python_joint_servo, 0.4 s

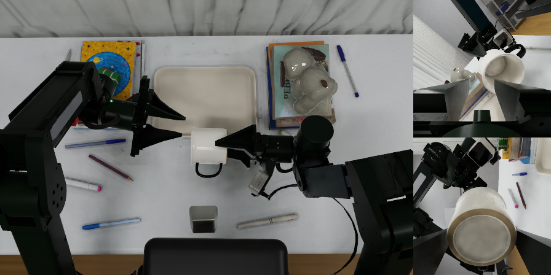R joints 11 124 44 69 -77 -103, 325 -7 130, 0 100 0, -2 0 -100, 73. L joints -2 133 91 -84 78 -8, 357 79 166, -14 -98 -16, -68 21 -71, 37. Camera 156 9 843, 26 2 -97, 2 -100 -1
right.servo_j([0.187, 2.168, 0.759, 1.198, -1.346, -1.795])
right.gripper.move(0.073)
left.servo_j([-0.035, 2.321, 1.591, -1.463, 1.362, -0.147])
left.gripper.move(0.037)

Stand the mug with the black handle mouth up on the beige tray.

right.servo_j([0.187, 2.168, 0.759, 1.202, -1.348, -1.792])
right.gripper.move(0.032)
left.servo_j([-0.037, 2.323, 1.575, -1.467, 1.377, -0.165])
left.gripper.move(0.036)
